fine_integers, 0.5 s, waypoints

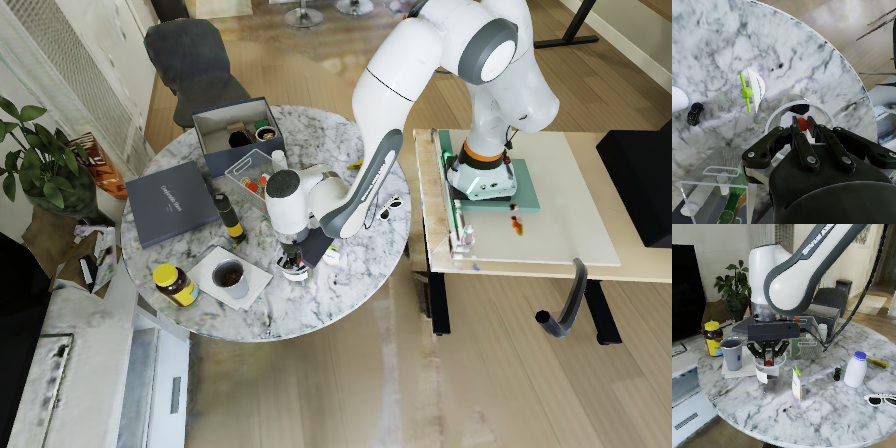R 531 351 121, 0 0 -100, 48 88 0, 23. Camera 397 767 967, 3 -54 -84, -100 -6 0
53085,35059,12071,-7701,-30449,3,2333

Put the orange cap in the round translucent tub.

53591,35343,11415,-7767,-30325,-50,3526
